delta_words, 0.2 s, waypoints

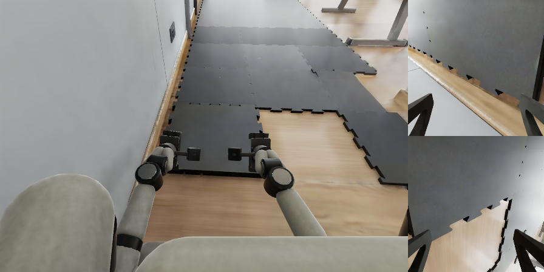R 187 581 493, -1 67 74, -2 -74 67, 88. L -112 583 506, 11 67 73, -10 74 -66, 88. Base. Camera 750, 0 71 70, 100 0 0

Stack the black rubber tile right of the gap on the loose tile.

done
